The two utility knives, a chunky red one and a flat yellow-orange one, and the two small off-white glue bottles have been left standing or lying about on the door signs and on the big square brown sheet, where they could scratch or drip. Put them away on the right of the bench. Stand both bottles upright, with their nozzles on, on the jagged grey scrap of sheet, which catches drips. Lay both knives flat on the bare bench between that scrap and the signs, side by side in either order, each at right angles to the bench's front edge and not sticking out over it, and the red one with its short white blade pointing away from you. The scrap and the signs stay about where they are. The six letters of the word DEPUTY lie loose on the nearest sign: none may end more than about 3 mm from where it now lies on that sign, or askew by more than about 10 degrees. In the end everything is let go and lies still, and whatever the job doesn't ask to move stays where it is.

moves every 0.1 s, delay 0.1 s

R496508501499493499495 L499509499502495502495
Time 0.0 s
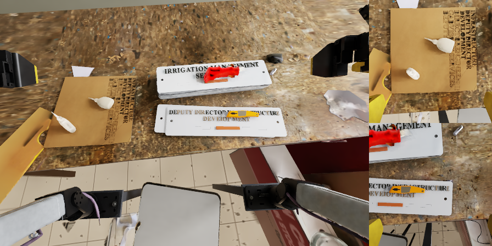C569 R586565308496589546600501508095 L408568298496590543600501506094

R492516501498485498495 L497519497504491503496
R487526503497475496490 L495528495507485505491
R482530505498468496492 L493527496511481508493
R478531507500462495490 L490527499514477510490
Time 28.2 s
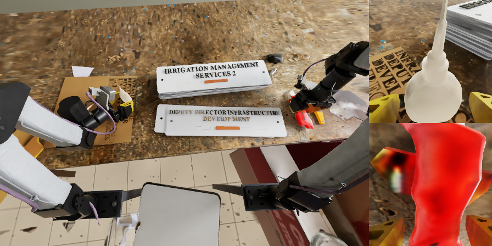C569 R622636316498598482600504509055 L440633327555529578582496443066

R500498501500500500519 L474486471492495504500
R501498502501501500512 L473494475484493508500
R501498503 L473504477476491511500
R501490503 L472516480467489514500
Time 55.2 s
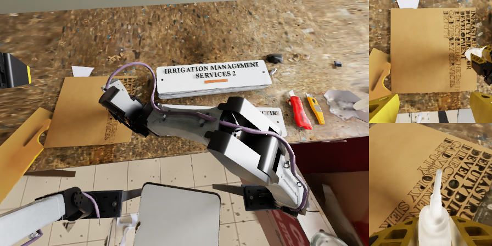C569 R442623317442556559575507566026 L408568298496590543600501506067

R496470502503500505500
R498483501502500503500
hold
R501508500
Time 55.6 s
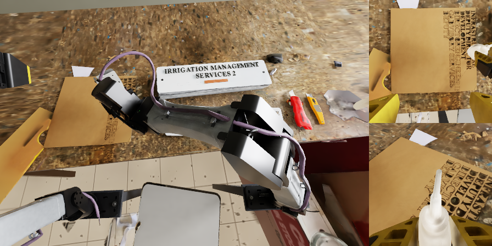C569 R441612318439550561574510566026 L408568298496590543600501506067

R501509499
R501509499
R501509499
R501509500
R501509500
R501509500
R501508500
R501508500
R516504491500503499500
R532500481500506499500
R554490472500510500500
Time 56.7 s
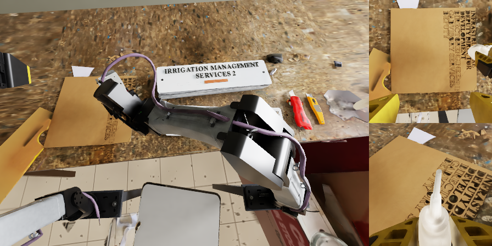C569 R444617317441553562575508565026 L408568298496590543600501506067

R560463466502513505500
R561443466505515510500
R563441470505517512500
R570454476504519510500
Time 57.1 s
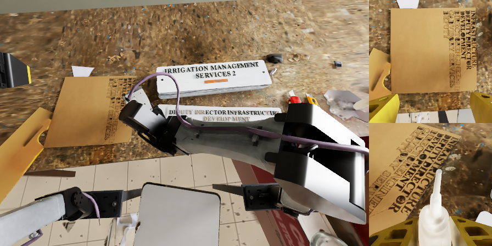C569 R466616305451556567582504557026 L408568298496590543600501506067

R576469480502521507500
R581478487501521505500
R584482491501521503500
R585484504500522502500
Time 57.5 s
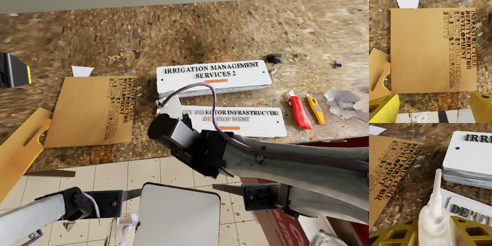C569 R493606298462551577591508540026 L408568298496590543600501506067

R585486515500523501500
R585491531499524500500
R583495537499523499500
R579498540498520498500
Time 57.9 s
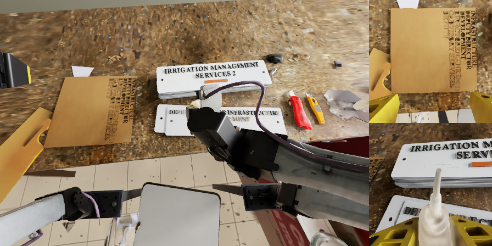C569 R519601307481549585598510516026 L408568298496590543600501506067

R575500538498517498500
R572500533498513498500
R571500529498510499500
R570498524499508500500
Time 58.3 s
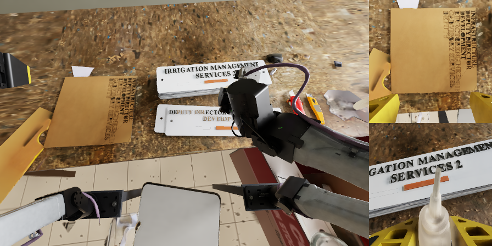C569 R543602319501551586599508494026 L408568298496590543600501506067

R569496521500506501500
R569496514501505501500
R569497510501505502500
R569497503502504501500
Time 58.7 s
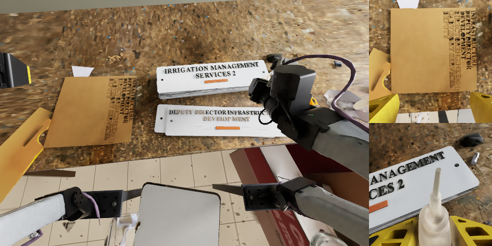C569 R575604326518553583596508474026 L408568298496590543600501506067

R568497500502504501500
R567497494503505501500
R566497490503505501500
R565499485503506501500
